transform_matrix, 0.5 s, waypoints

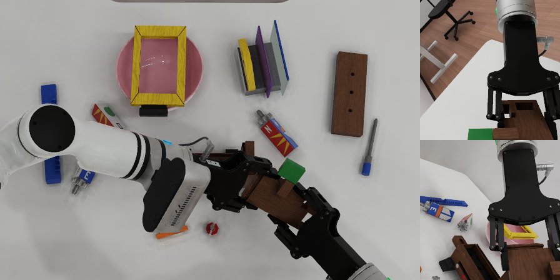R 289 -109 148, 75 56 -36, 65 -50 58, 52. L 313 -64 160, -6 -79 -61, -65 49 -57, 52. Camera 165 5 950, 27 0 -96, 0 -100 0
right matrix: -0.145 0.647 0.748 0.289 0.665 -0.496 0.558 -0.109 0.733 0.578 -0.358 0.148; gripper: 0.052
left matrix: -0.756 -0.652 -0.056 0.313 -0.368 0.494 -0.787 -0.064 0.541 -0.575 -0.614 0.160; gripper: 0.052

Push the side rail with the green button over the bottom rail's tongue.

right matrix: -0.146 0.647 0.748 0.288 0.664 -0.496 0.559 -0.108 0.733 0.578 -0.358 0.149; gripper: 0.062
left matrix: -0.756 -0.652 -0.058 0.312 -0.367 0.496 -0.787 -0.064 0.542 -0.574 -0.614 0.160; gripper: 0.011
